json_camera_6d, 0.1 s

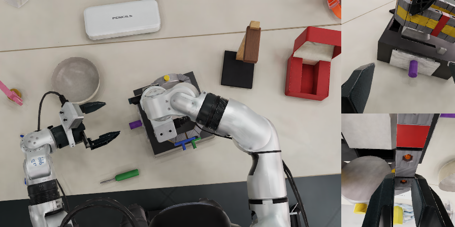R -43 -41 853, -13 -15 98, -94 32 -7, 16. L -147 13 864, 87 -33 36, 48 76 -44, 83. Camera 938, 0 -24 -97
{"right": {"position": [-0.043, -0.041, 0.853], "rotation": [0.304, 0.935, 0.183, -0.944, 0.321, -0.072], "gripper": 0.016}, "left": {"position": [-0.147, 0.013, 0.864], "rotation": [0.128, -0.559, -0.819, 0.475, 0.760, -0.444], "gripper": 0.083}}

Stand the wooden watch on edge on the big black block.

{"right": {"position": [-0.046, -0.041, 0.861], "rotation": [0.304, 0.935, 0.183, -0.944, 0.321, -0.072], "gripper": 0.000}, "left": {"position": [-0.147, 0.013, 0.864], "rotation": [0.128, -0.559, -0.820, 0.475, 0.760, -0.443], "gripper": 0.083}}
